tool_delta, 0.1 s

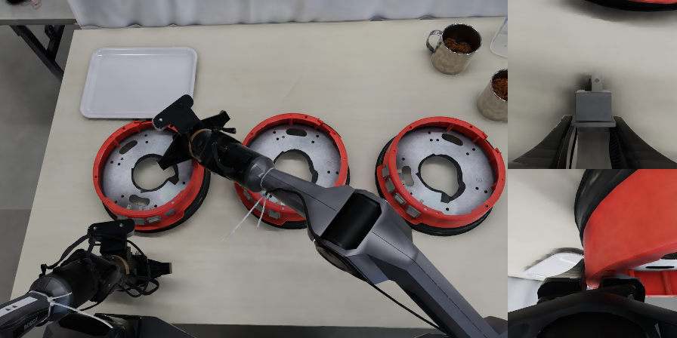R -198 793 414, -45 71 53, -76 0 -65, 11. L -282 833 143, -4 98 19, 100 2 8, 24. Camera 853, -6 92 39, 100 7 0

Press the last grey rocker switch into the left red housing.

R508501506500502499489 L500500500500500500493
